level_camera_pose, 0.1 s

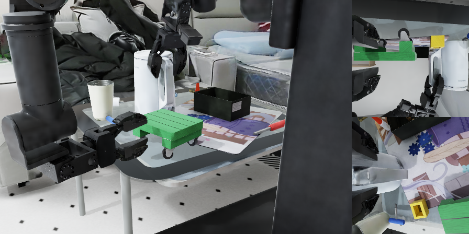R -35 235 1097, -15 95 27, -86 0 -51, 57. L -81 314 785, 68 0 73, 0 -100 0, 41. Camera 387, 0 33 94, 100 0 0
R491559524485595527414500449057 L480578446568500573500400500041

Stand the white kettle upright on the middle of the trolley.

R491559524484595527414500449058 L479579444568501573500400501042
